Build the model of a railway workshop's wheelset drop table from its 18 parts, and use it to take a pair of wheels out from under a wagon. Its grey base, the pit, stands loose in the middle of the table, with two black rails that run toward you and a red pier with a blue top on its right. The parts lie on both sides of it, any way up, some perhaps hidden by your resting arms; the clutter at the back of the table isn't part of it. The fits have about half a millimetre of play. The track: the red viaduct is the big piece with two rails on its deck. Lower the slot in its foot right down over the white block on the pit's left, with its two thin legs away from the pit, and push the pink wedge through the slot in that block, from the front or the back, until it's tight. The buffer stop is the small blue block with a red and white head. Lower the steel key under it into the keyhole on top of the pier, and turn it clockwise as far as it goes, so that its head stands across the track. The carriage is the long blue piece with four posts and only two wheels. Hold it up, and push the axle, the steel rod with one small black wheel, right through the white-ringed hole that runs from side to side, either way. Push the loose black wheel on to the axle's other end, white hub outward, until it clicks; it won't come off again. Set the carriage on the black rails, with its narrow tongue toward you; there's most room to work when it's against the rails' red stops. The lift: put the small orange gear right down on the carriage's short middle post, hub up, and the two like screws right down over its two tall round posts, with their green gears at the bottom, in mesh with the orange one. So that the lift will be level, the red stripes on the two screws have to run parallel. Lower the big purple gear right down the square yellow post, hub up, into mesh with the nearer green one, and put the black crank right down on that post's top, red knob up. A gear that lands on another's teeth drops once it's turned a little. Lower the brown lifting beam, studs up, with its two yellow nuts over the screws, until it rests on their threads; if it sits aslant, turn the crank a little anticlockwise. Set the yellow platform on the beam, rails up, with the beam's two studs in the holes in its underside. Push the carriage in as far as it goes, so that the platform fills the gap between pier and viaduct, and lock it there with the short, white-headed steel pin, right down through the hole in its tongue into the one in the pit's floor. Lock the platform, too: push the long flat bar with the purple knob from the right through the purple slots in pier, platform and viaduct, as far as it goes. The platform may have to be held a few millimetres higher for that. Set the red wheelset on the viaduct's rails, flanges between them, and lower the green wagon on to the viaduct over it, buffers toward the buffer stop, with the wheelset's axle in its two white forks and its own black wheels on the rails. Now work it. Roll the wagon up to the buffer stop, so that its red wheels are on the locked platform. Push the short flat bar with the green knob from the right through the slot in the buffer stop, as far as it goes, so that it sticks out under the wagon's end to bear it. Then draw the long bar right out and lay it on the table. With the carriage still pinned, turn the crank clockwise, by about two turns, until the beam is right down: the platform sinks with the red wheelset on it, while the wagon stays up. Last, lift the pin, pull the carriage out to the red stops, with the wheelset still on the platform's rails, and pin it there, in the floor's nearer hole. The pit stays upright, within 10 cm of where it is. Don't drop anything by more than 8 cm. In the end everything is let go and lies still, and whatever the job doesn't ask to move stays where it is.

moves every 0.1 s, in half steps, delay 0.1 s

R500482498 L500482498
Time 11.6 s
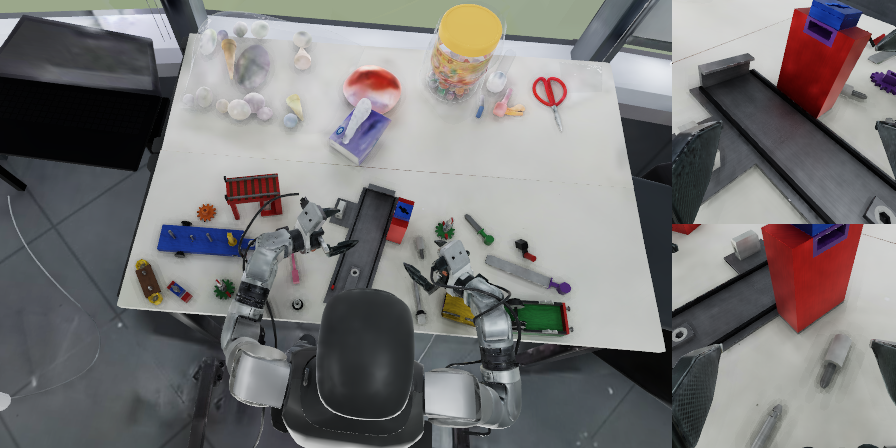C566 R551729332444546569580509559086e578714256 L513728345588525541546481413085e458717285

R499464494 L499462494
R505434484 L490430483504500500500
R512416473500502500500 L482408476510498497500
R528428459500504500500 L463420465520498498500
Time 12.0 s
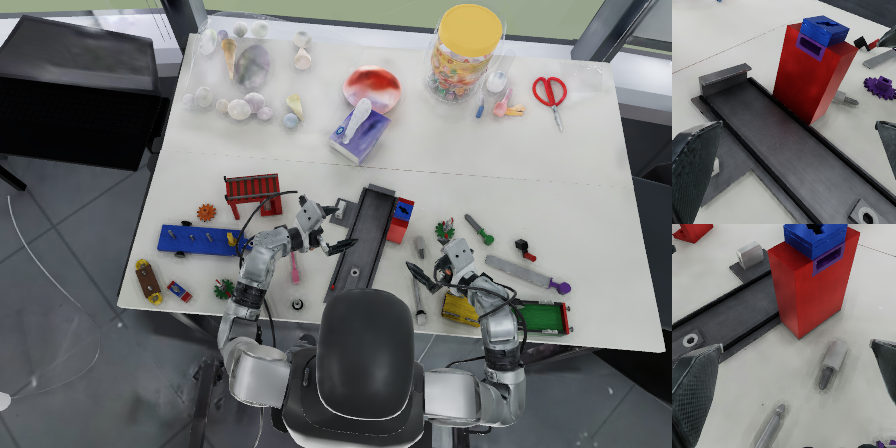C566 R552722330445547569581509558086e580712256 L512721343587525542546483413085e456717284

R542448450502508500500 L446446459524496498500
R550464449502508500500 L442460459526494498500
R552466453502508500500 L440458461526494498500
R556468455502510498500 L434460464522492500500
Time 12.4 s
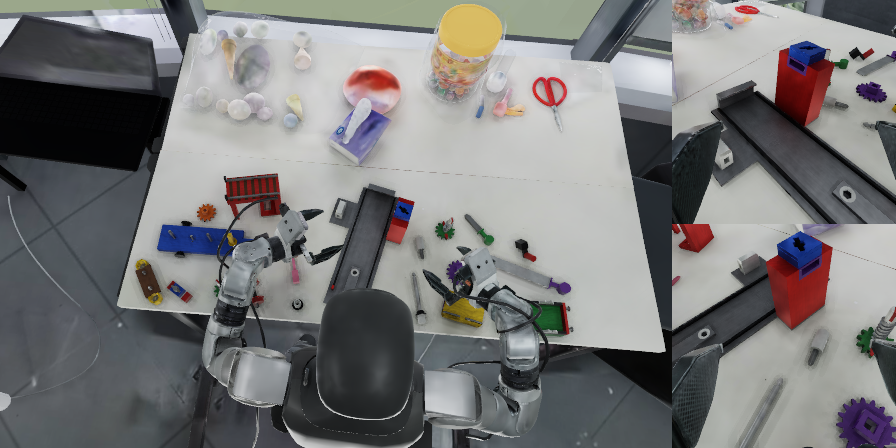C566 R559714322449547572584508554086e582709251 L503713337586520547549493413085e450716276

R558470456500510496500 L430462464520490500500
R562472458500510496500 L430466464516488501500
R564472458500510496500 L426470465512486501500
R569474460500512496500 L427472467508486503500
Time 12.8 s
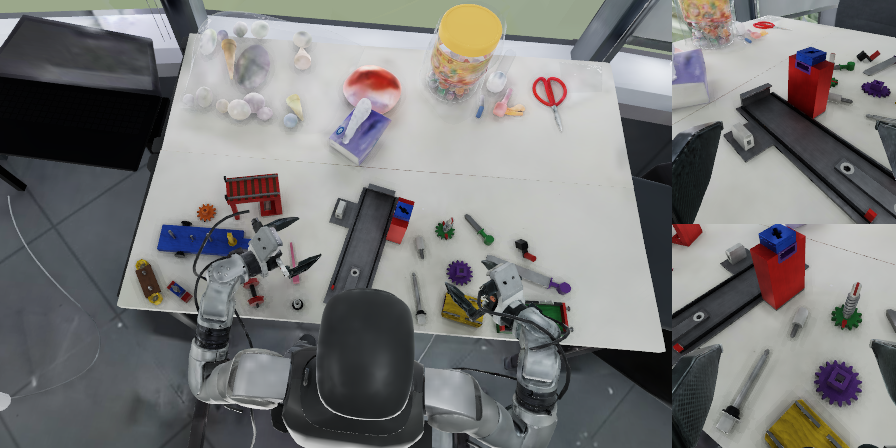C566 R569710314453549574587508550086e583704242 L491709330582515555555501417085e446715265

R573476461497514492500 L425474467504486504500
R575478463495514492500 L423476467503484506500
R575480463495514492500 L421480467501482506500
R577482463495514492500 L421482469495482507500
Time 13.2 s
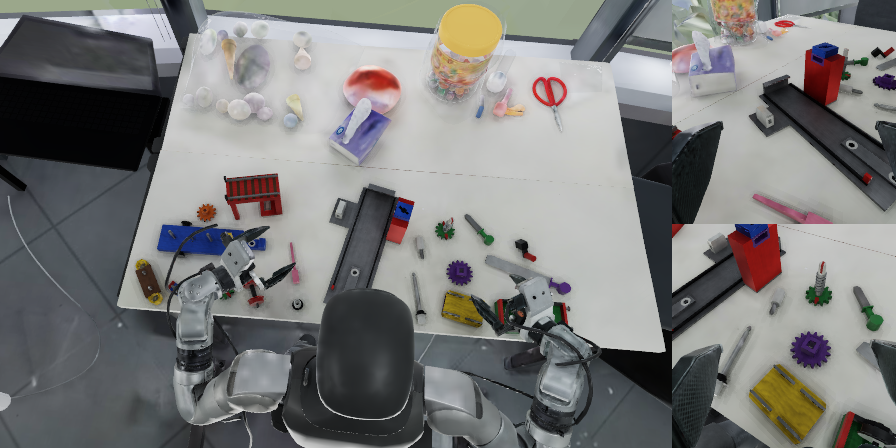C566 R580706307460552576590506543086e584699236 L478706325576516562563504422085e443712256

R579484465493516491500 L419484469493482507500
R579484465493514491500 L419486469489480507500
R581486464491514491500 L413492472485478507500
R583488464491516491500 L413492472483476510500
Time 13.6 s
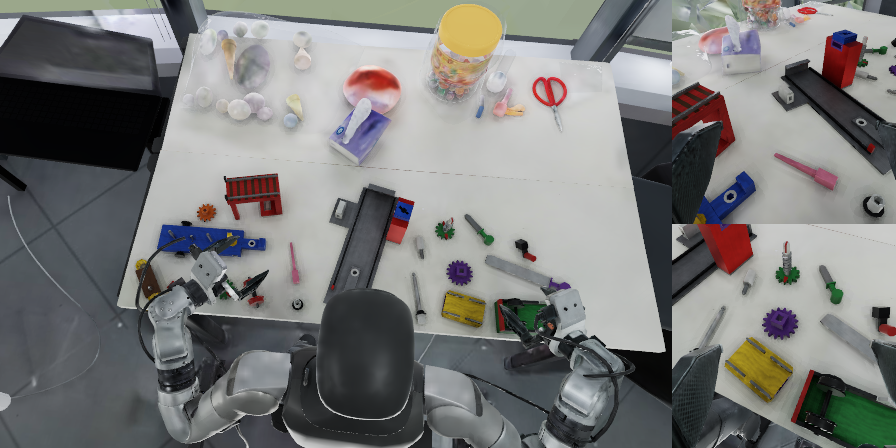C566 R593704300468557576593504537086e584694232 L465703320568523569570504429085e441708249

R581490468491516491500 L415494474483476510500
R554492479495510492500e503466490 L415494474481476510500
R527494489498506496500e501472490 L413494474479476512500
R508494497 L424496477481478510500
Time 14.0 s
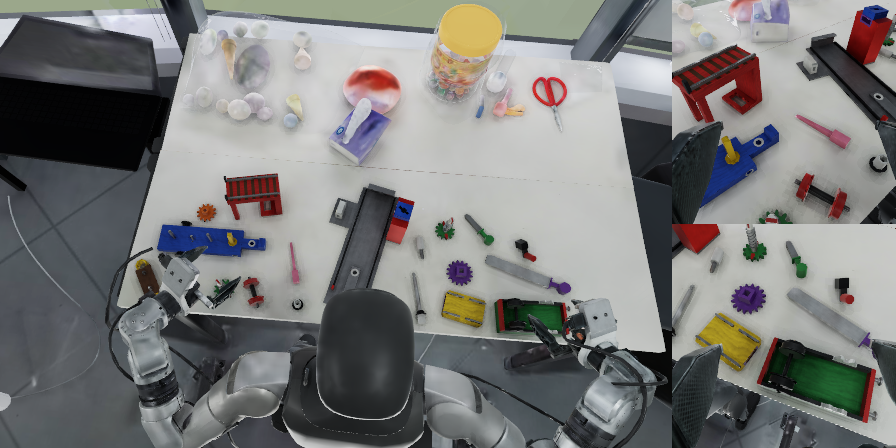C566 R604704295476563574595501530086e585689231 L452703315557535574579502438085e438702244

R502492502 L428498481481478510500
R504494500 L430500482479480512500
R504494500 L434500482479480512500
R504496500 L448500485485484507500
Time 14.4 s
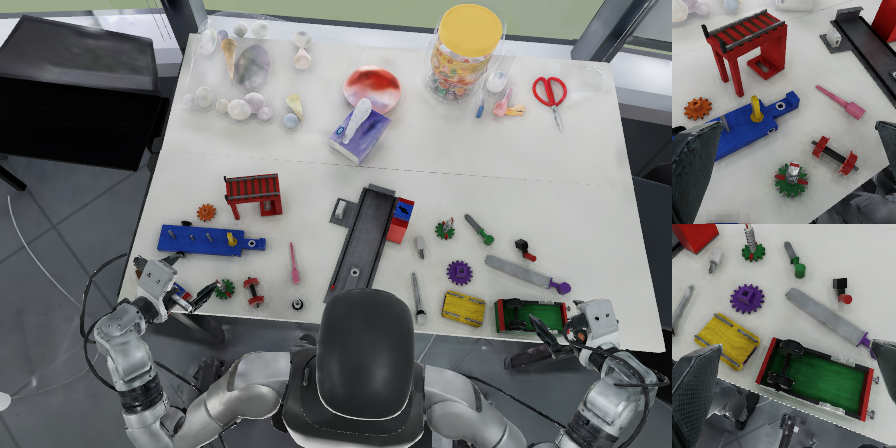C566 R604703295476562575595501530086e585687230 L441703312548546575584500446085e436696243

L457500488489486507500
Re499486492 L461500490489488507500
Re497484492 L463500489487488507500
L465500491489488507500
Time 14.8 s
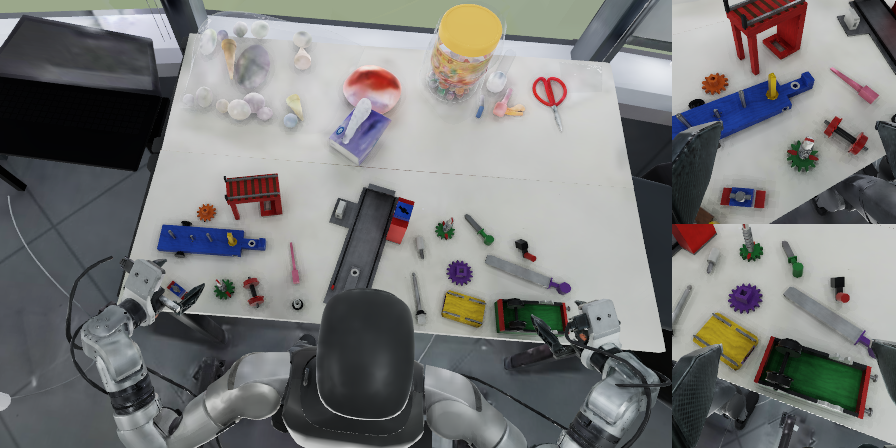C566 R605703295477562575596501529086e585686230 L436703311542553574587500451085e435692242

L469500491491488507500
L469500491490490505500
L469500491490490505500e495470492
L471498493492490505500e495470492
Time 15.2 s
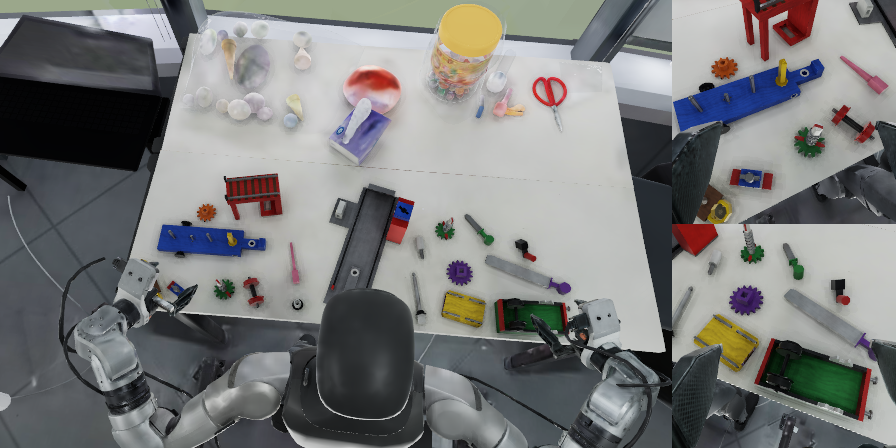C566 R604702295476562575596501529086e585686229 L432704310537558572589499454085e434690242

L482496496496494504500
L488492499
L490494499
L490494497
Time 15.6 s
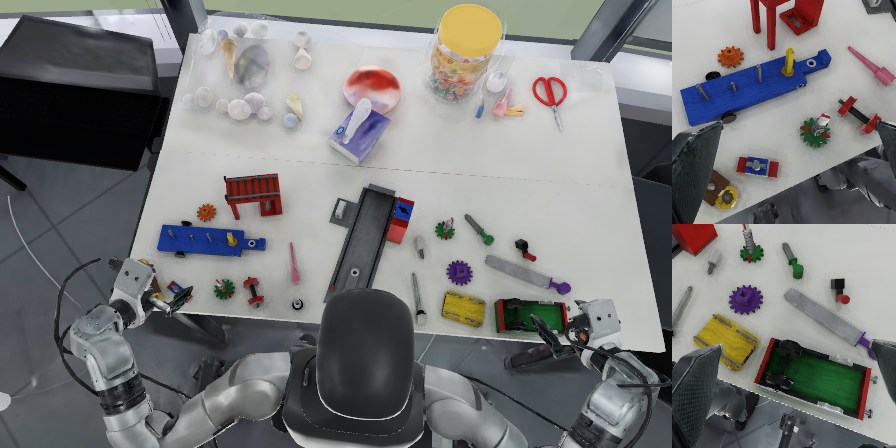C566 R605703295476562575596501529086e585685229 L430704309535561571590500456085e433687242

L492496497
L490496497
L494496499
L496496498
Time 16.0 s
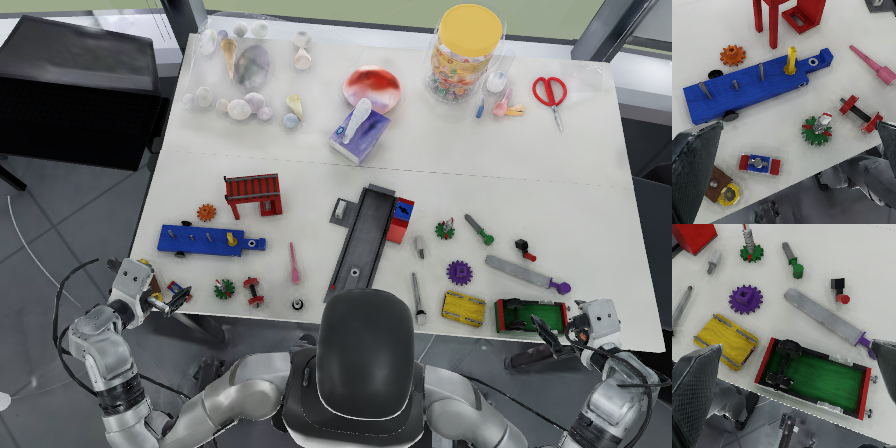C566 R605703295476562575596501529086e585685229 L429704309534561571590500457085e433687242

hold
hold
hold
hold
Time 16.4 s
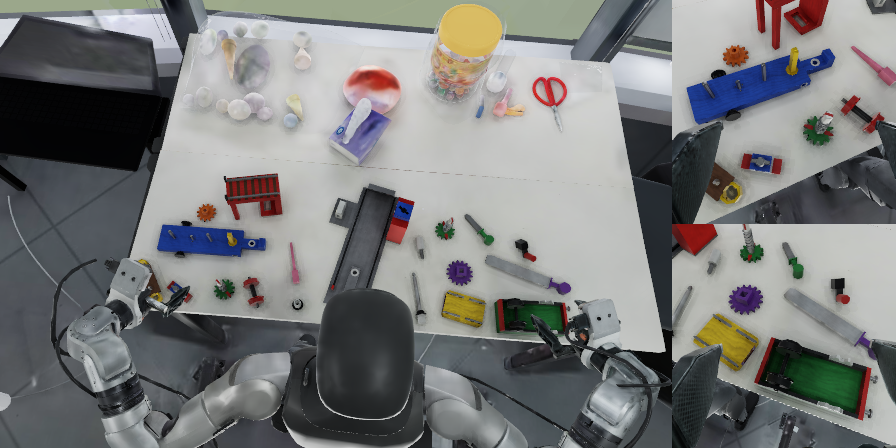C566 R605703295476562575596501529086e585685229 L429703309534561572590501457085e433686242

L508504523504494500460
L516508545508488499460
L532518561512484497460
L538526567512482497478
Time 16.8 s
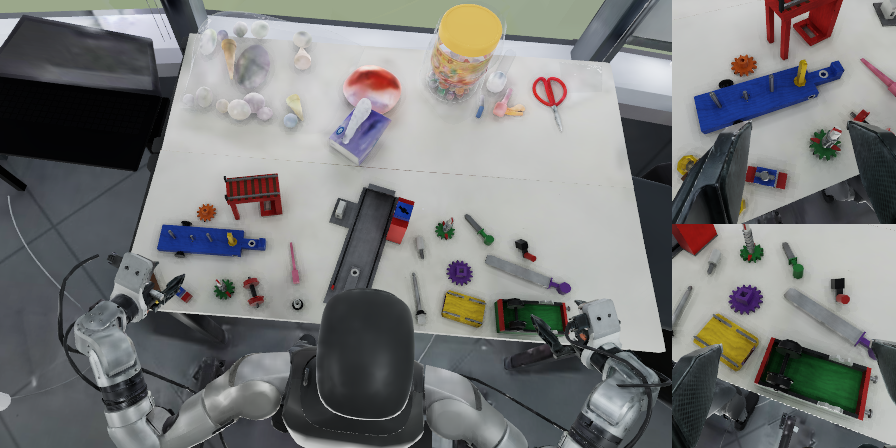C566 R605703295476562575596501529086e585685229 L430703314530558576593502462047e433689244

L542528564510482497490
L546534560510482499500
L549538558510480499500
L549536558510482499500
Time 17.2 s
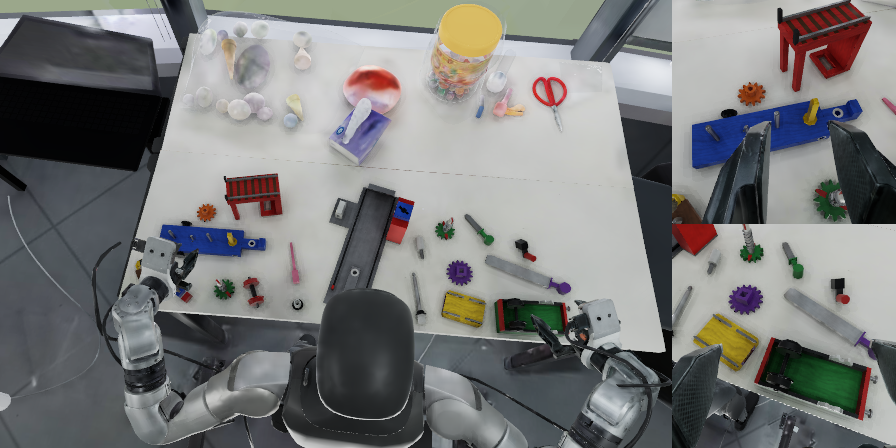C566 R605703295476562575596501529086e585685229 L436707327520550584597504475031e434697250

L555536555508484499500
L559540553510484501500
L561538549510484501500
L563538548510486503500
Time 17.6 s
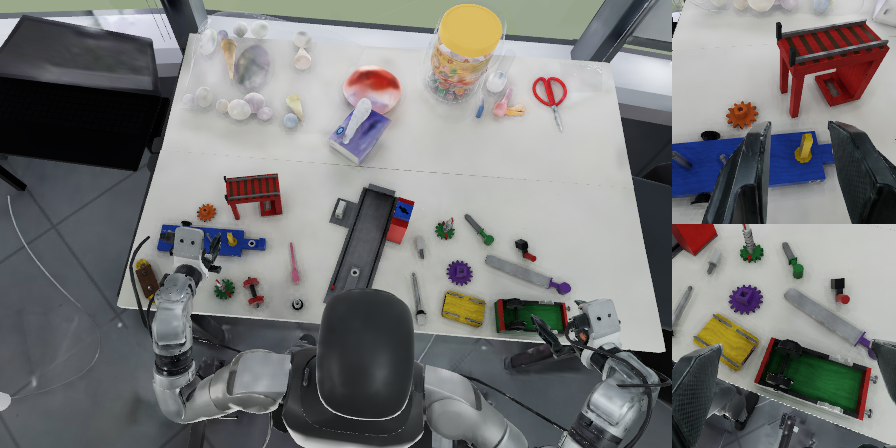C566 R605703295476562575596501529086e585685229 L445713337510544589599503487031e439708258

L563536548512484505500
L565534546514486505500
L570528544516486505500
L572528544516486505500
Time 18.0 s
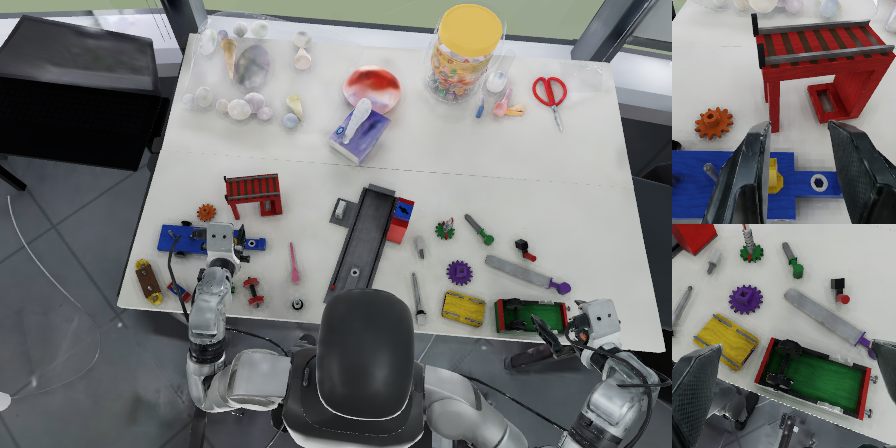C566 R605703295476562575596501529086e585685229 L454721345499539592600504499031e448717262

L572528542516486503500
L572526538516488505500
L569520532514492505500
L565512528514494503500
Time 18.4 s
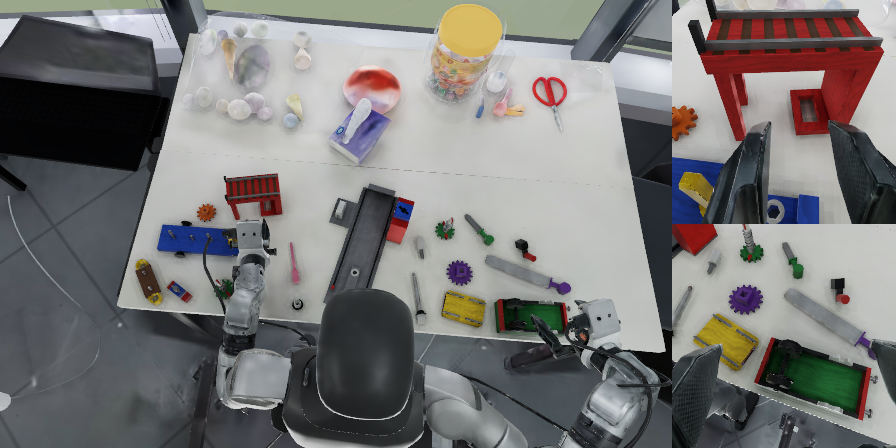C566 R605703295476562575596501529086e585685229 L464729351489533594599504511031e458722264

L557506525514496503500
L550500520512498503500
L540494522510502503500
L536490525510504501500
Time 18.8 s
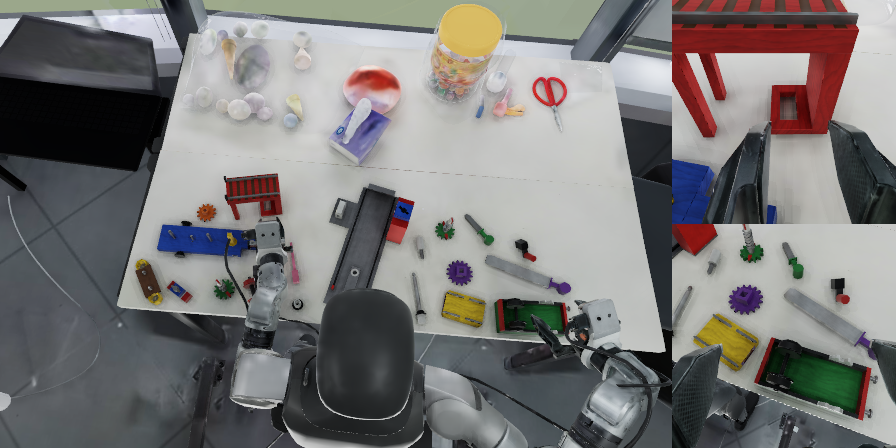C566 R605703295476562575596501529086e585685229 L469733354483530594599505516031e464724266

L532488525510504499500
L532488521508504499500
L530486521508504501500
L530486521510504501500
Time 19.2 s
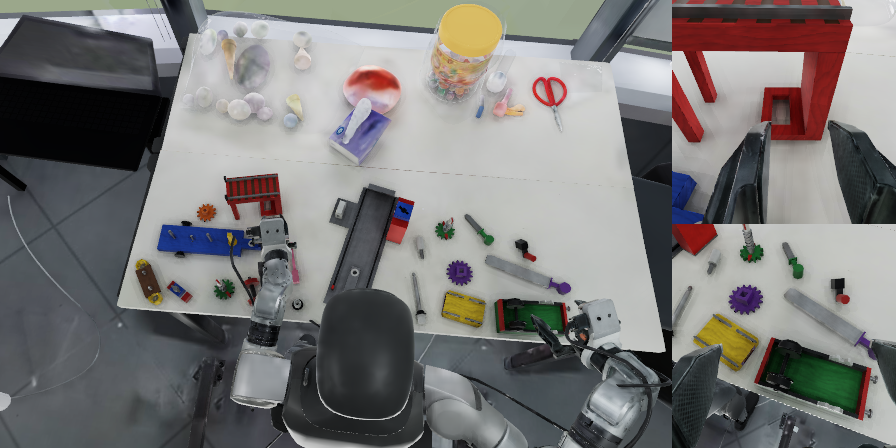C566 R605703295476562575596501529086e585685229 L471735356481529594598505518031e466725268

L530486521510504499500
L530482517508506499500
L529478513508506501500
L527476510508508501500
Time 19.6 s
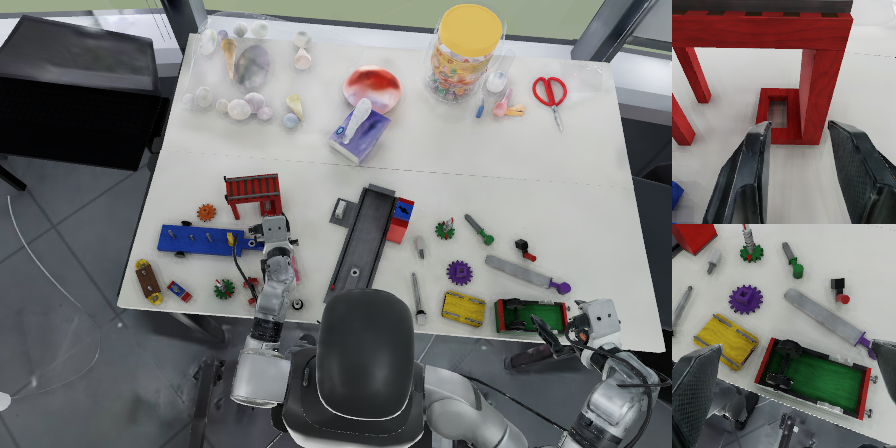C566 R605703295476562575596501529086e585685229 L471736358480529594598505519031e467725269

L527476510508508501500
L529476509508508499500
L529476509508506499500
L523480506506506499500
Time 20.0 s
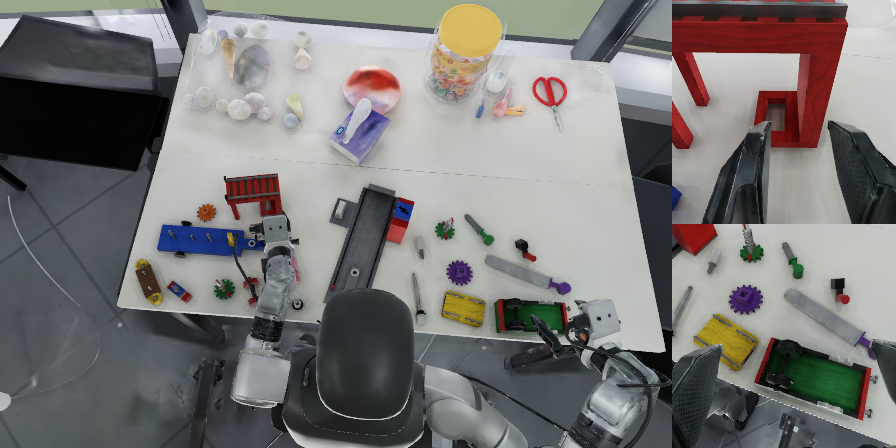C566 R605703295476562575596501529086e585685229 L472735359481528594598505518031e467725270

L514486505506504499500
L506492501
L502496502
hold
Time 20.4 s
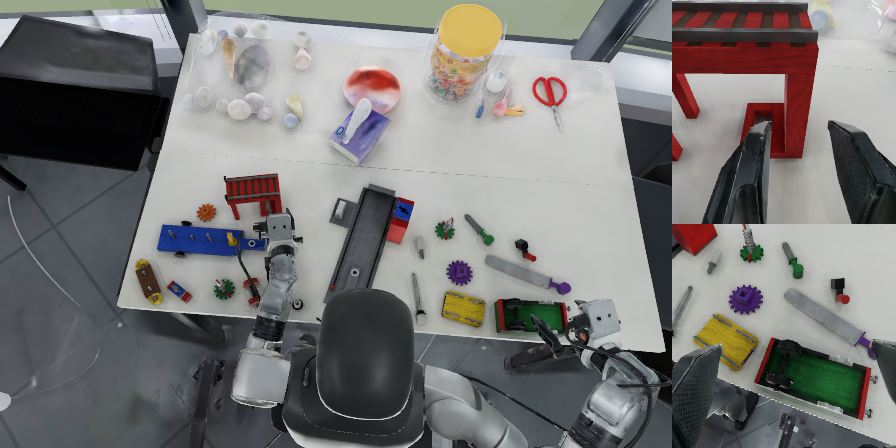C566 R605703295476562575596501529086e585685229 L474733359483525595599504517031e467725270

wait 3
L497504512
L496506522
L494508521
L490508517
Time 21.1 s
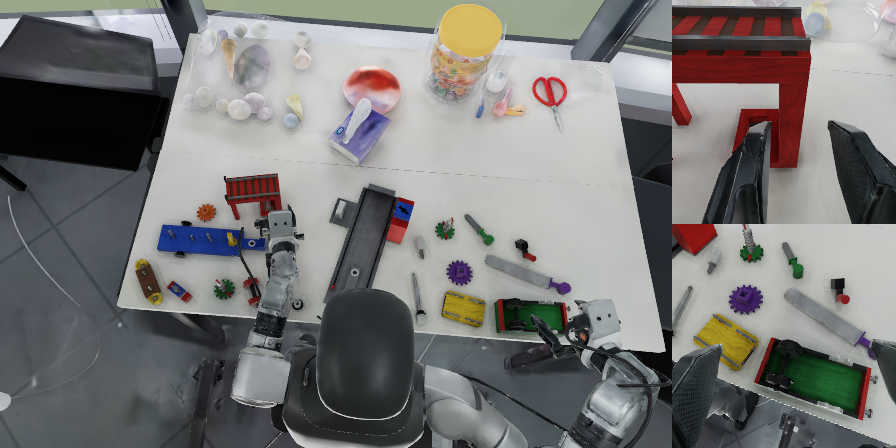C566 R605703295476562575596501529086e585685229 L475733362484525596599504516031e468724272

L490508517
L490506517
L490506517
L491504513
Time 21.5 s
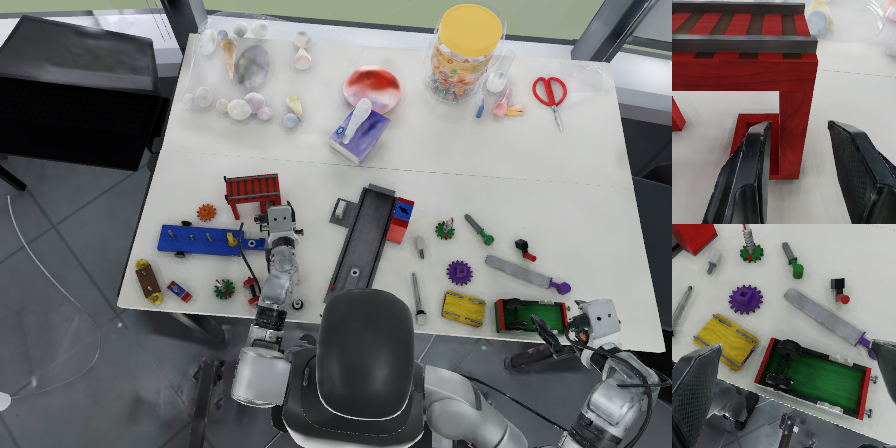C566 R605703295476562575596501529086e585685229 L474735365484525595599504516031e468724275

L491504513
L491504513
L491502511
L493500507
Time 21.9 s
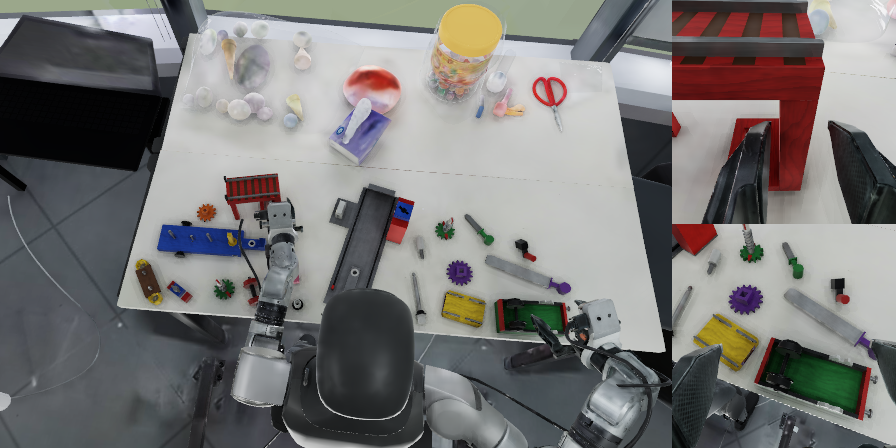C566 R605703295476562575596501529086e585685229 L474735367484525595599504516031e468723277

L492498503
L494498503
L494498501
L494498501
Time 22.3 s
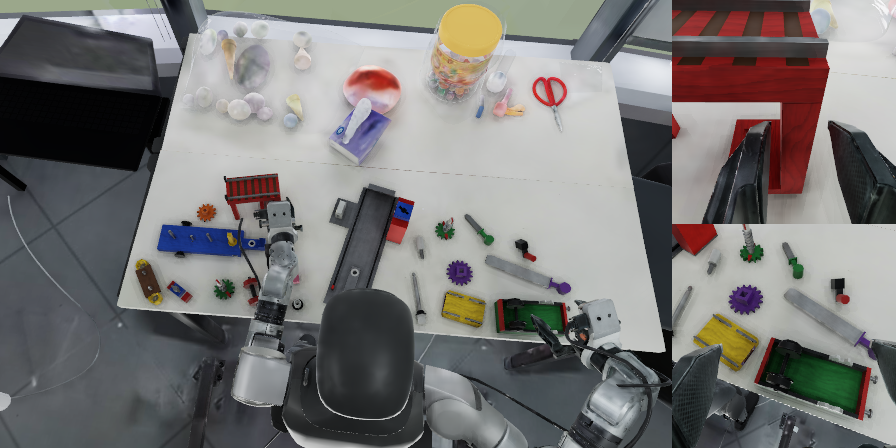C566 R605703295476562575596501529086e585685229 L474736367484525595599504516031e468723277

L496498500
hold
hold
hold
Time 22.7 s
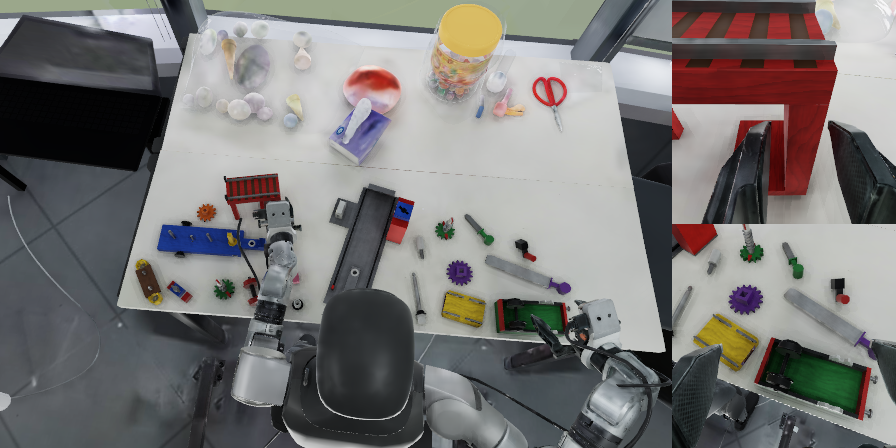C566 R605703295476562575596501529086e585685229 L473736367483525595599504516031e468723277

hold
L500500500500498500469
L500500500500498500469
L502500500500500500483
L502500500500500500487
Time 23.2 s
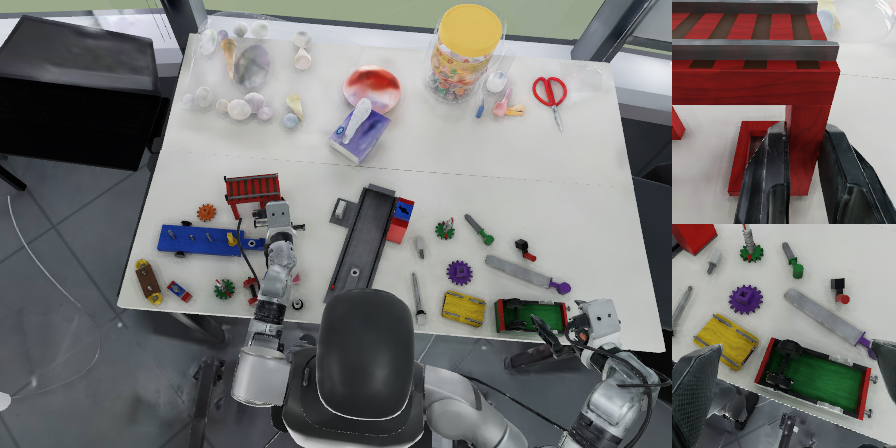C566 R605703295476562575596501529086e585685229 L473736368483525595599504517014e468723277

L502484500500500500487
L502468500500500500487
L502448500
L500432502
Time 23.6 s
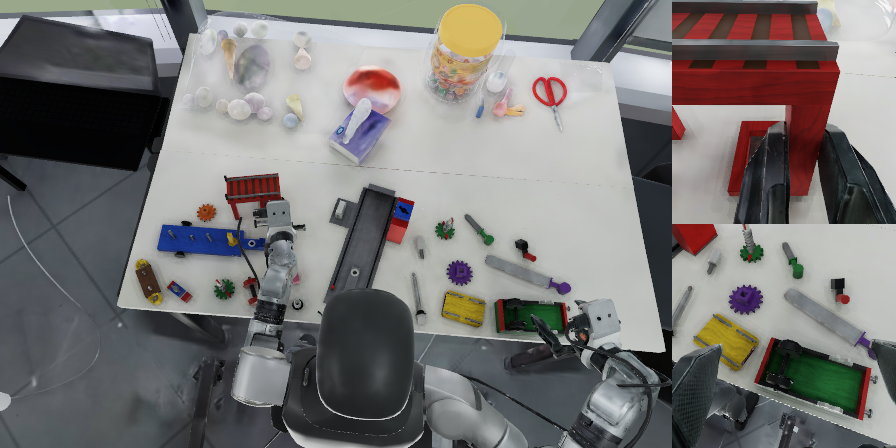C566 R605703295476562575596501529086e585685229 L473734367483526595598506516014e468723278

L500450502
L500474502
L500490502
L500490502
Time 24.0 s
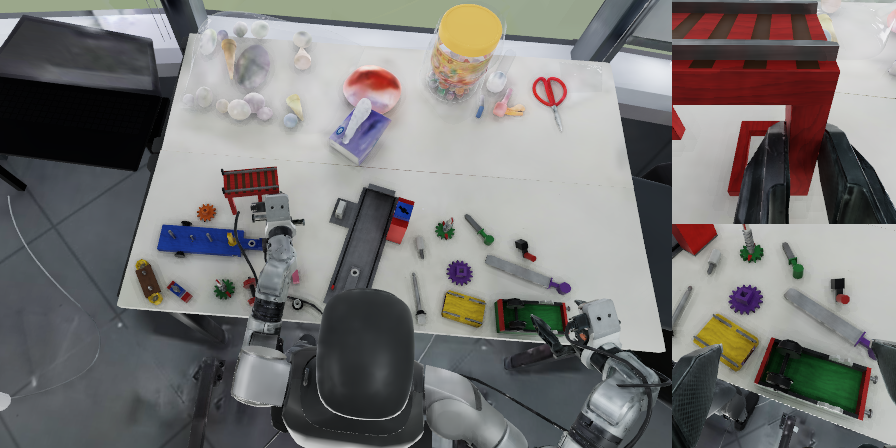C566 R605703295476562575596501529086e585685229 L473728367482526595598506517014e468723279

L500488502
L500488502
L500492502
L500494502
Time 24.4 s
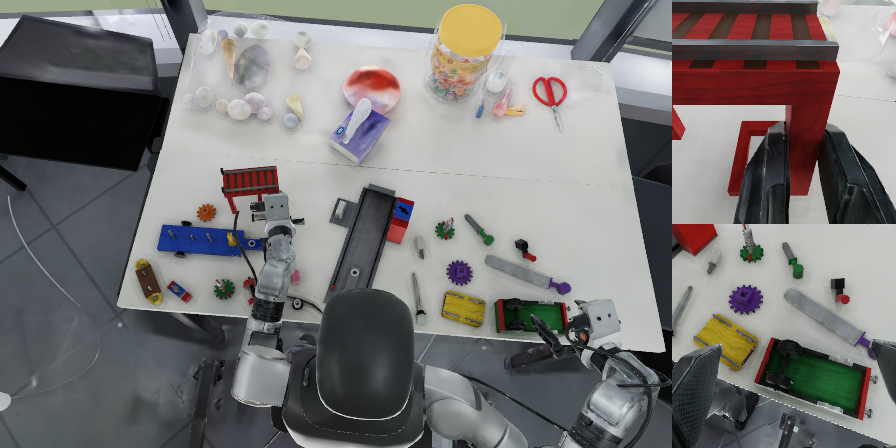C566 R605703295476562575596501529086e585685229 L473727367483526595598505517014e468723279

hold
hold
hold
hold
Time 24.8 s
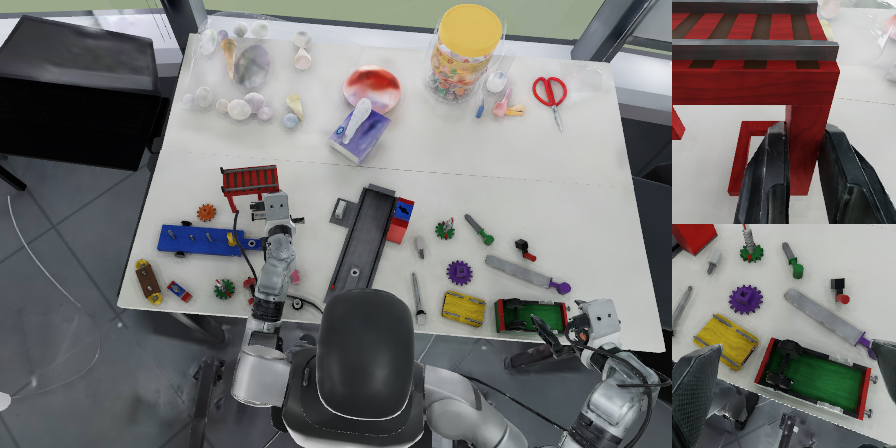C566 R605703295476562575596501529086e585685229 L473726368483525595598505517014e468722280

L524496496498508498490
L550494493498516498490
L575492489498524496490
L589492486498528496490
L591492486498528496490
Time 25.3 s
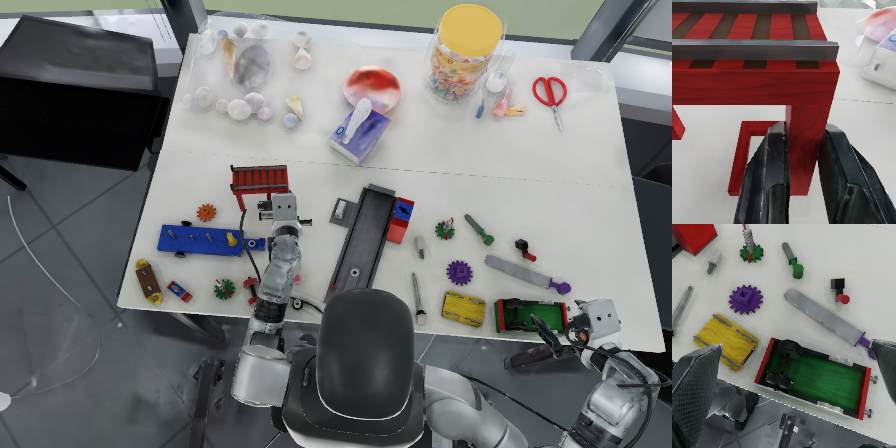C566 R605703295476562575596501529086e585685229 L480725366491526596600504509014e469723280

L591494484498530496490
L593496483498530496490
L591496482500530496490
L589496482500528498490
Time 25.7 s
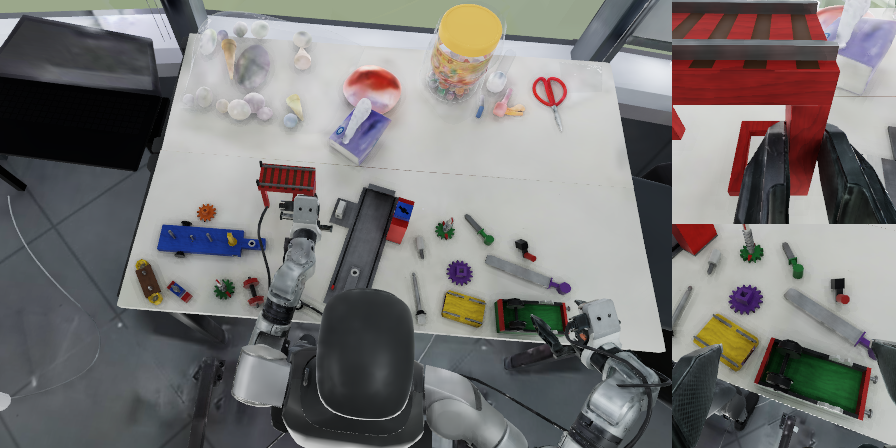C566 R605703295476562575596501529086e585685229 L495723364507526596600502493014e471723280

L579498483500524498490
L569498486500520498490
L557502487500518500490
L547502490500514500490
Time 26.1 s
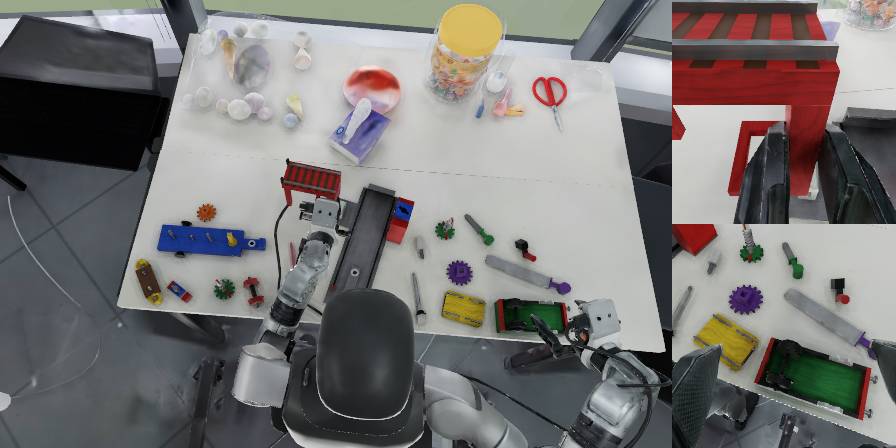C566 R605703295476562575596501529086e585685229 L507722361520526595598501480014e473723281

L530504493500510500490
L522510496500506500490
L520514496
L518518496500504502490
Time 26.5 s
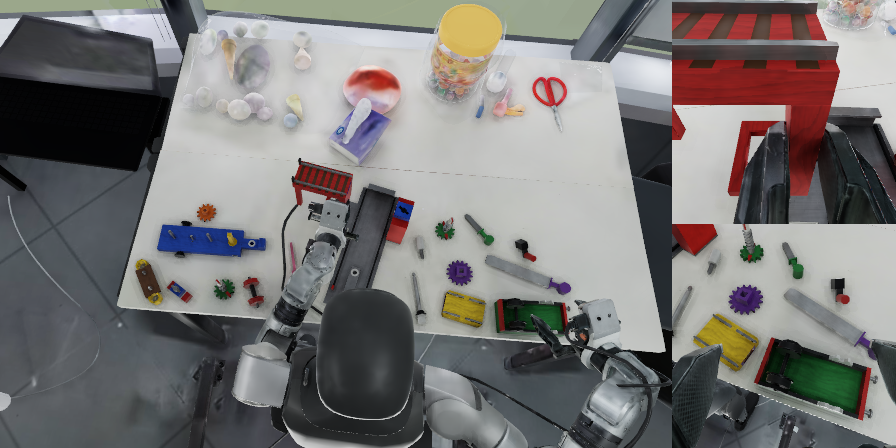C566 R605703295476562575596501529086e585685229 L512722360525525594597500474014e474722281

L518520494
L516520495498506500490
L516522495
L516518495
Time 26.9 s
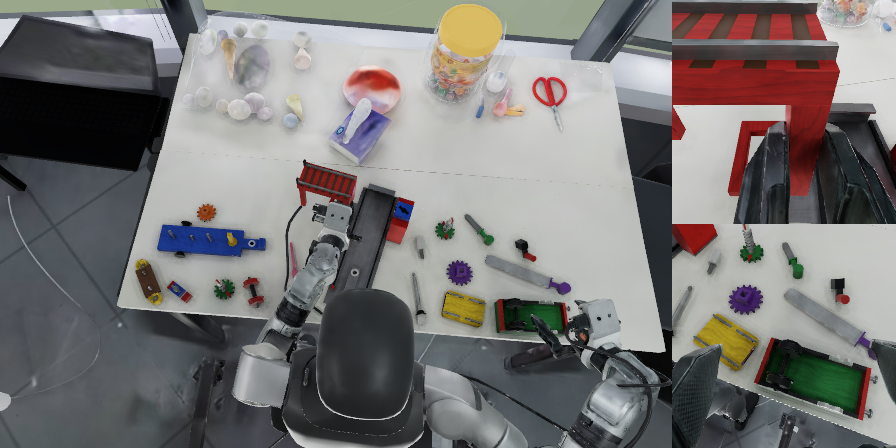C566 R605703295476562575596501529086e585685229 L514724359527525593596501472014e474723281

L510516495
L506510495
L504510496
L506510495
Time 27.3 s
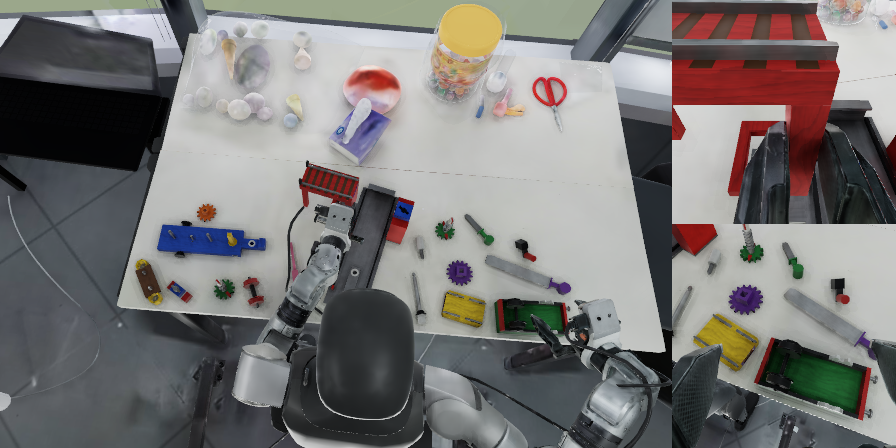C566 R605703295476562575596501529086e585685229 L515725359527525593596500472014e474723281

L506508495
L504506498
L502504498
hold
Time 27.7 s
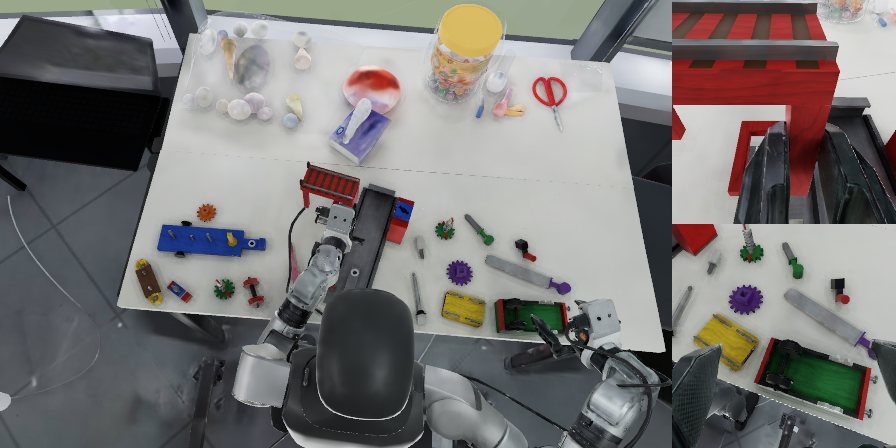C566 R605703295476562575596501529086e585685229 L515726359528525593596500471014e475723280

hold
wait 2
L502502500502502500490
L504506500
L504506500
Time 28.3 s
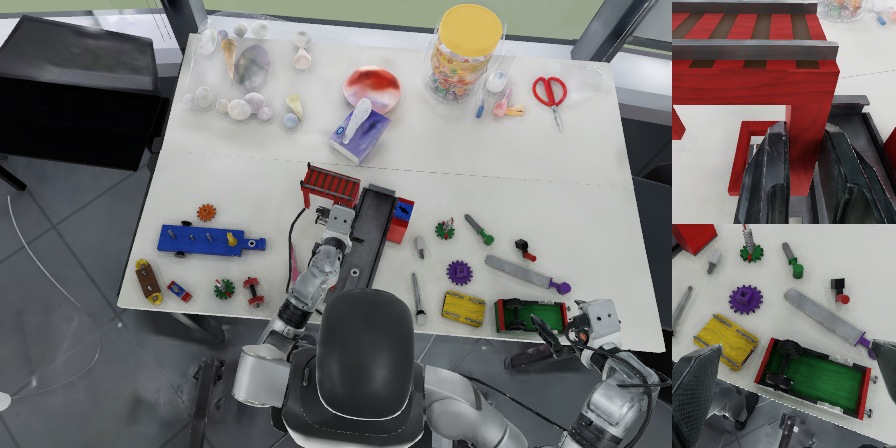C566 R605703295476562575596501529086e585685229 L516726359528525593596500471014e475723280

hold
hold
hold
hold
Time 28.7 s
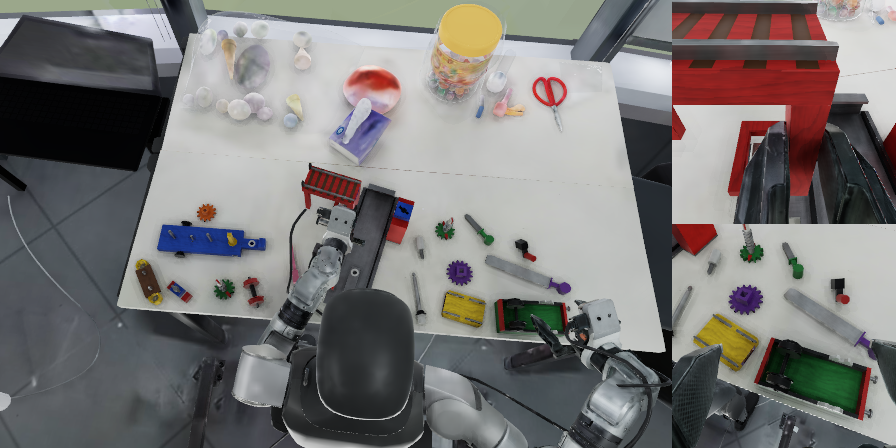C566 R605703295476562575596501529086e585685229 L516727359528525593596501471014e474723280

L498502500
L498506498
L498504498
hold
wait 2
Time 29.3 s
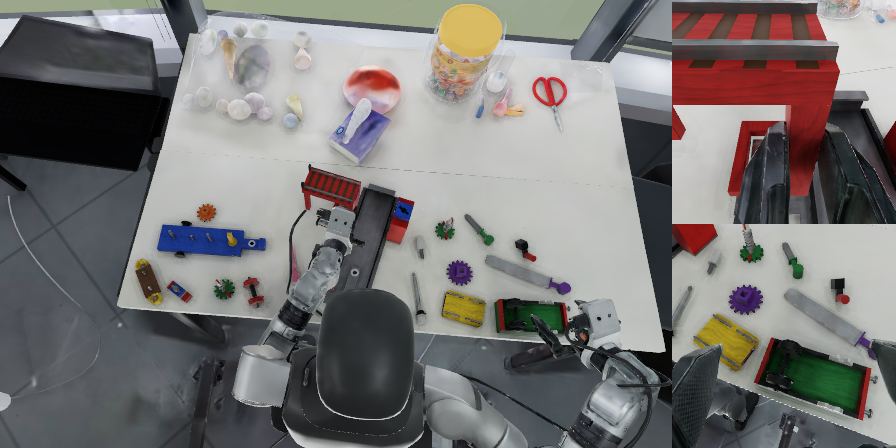C566 R605703295476562575596501529086e585685229 L516728358529525593596500470014e474723279

L498502502
L498504502
L498508500
L498510500500498502490
L498512500
L498510500
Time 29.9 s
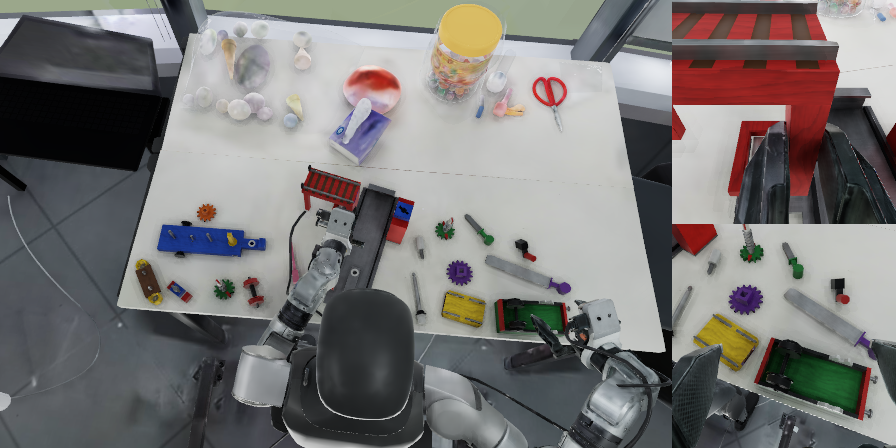C566 R605703295476562575596501529086e585685229 L516729358528525593596501471014e474723279

L500514500
L500518500
L498516500
L498516500
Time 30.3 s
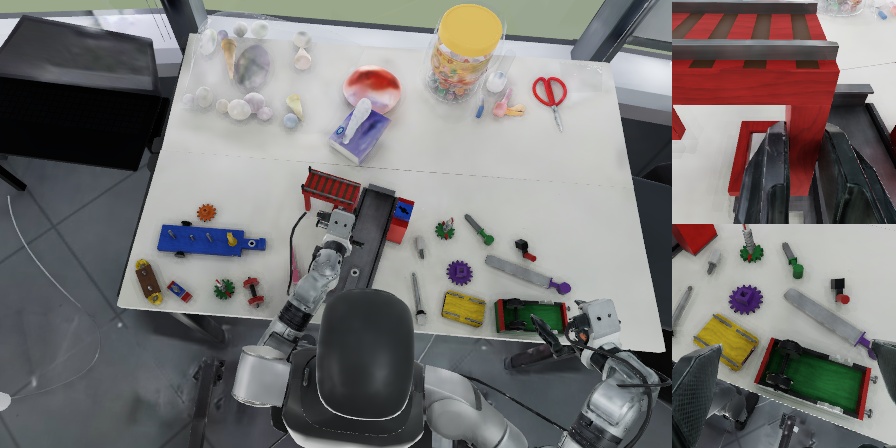C566 R605703295476562575596501529086e585685229 L516730359528524593596501471014e474723278

L498518500
L498516500
L498514500
L498514498
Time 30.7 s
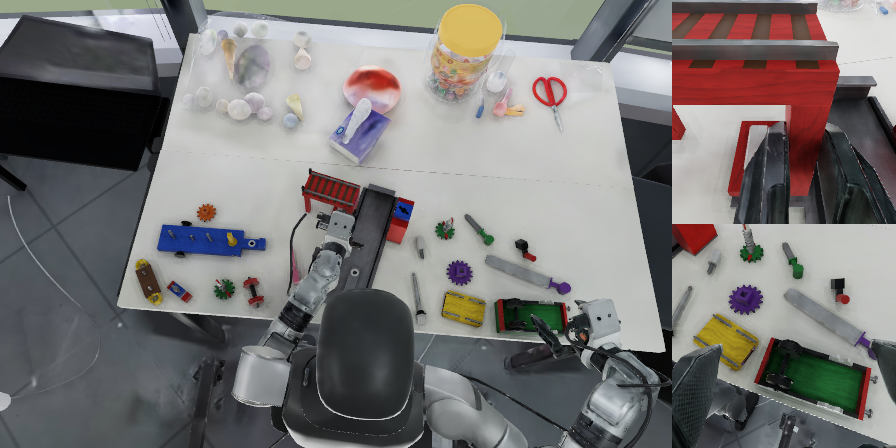C566 R605703295476562575596501529086e585685229 L516733359528524593596501470014e474724278

L498514498
L500512500
L498510500
L498508500
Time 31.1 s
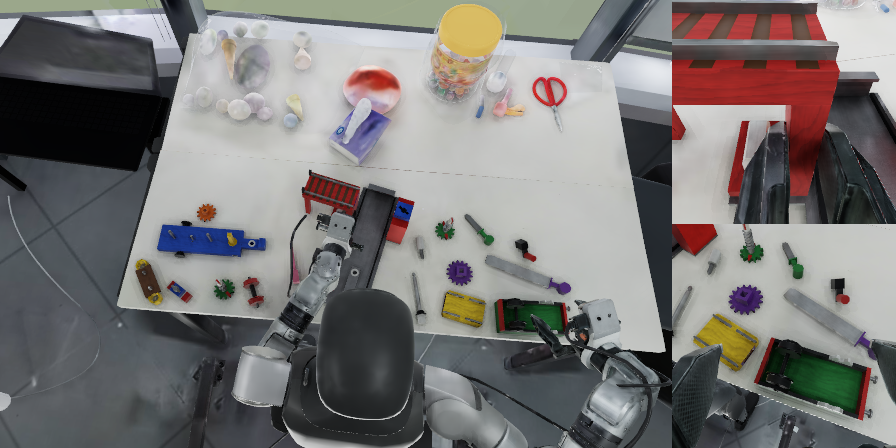C566 R605703295476562575596501529086e585685229 L516734359528524593596501471014e474724278

L498504498
L498504498
L498504498
hold
hold
L500500500
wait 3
L500500500500500500514
L500500500500500500513
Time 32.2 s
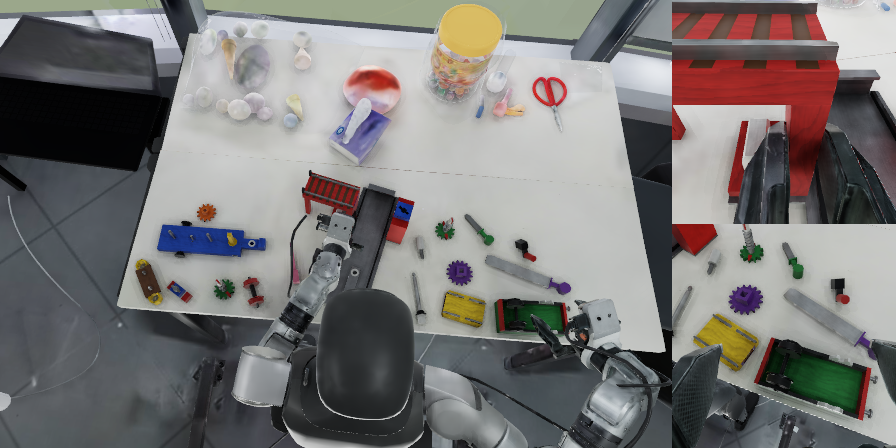C566 R605703295476562575596501529086e585685229 L516734359528524593596501471015e474724277

L497498494500500500510
L497498488
L494496478
L494496476
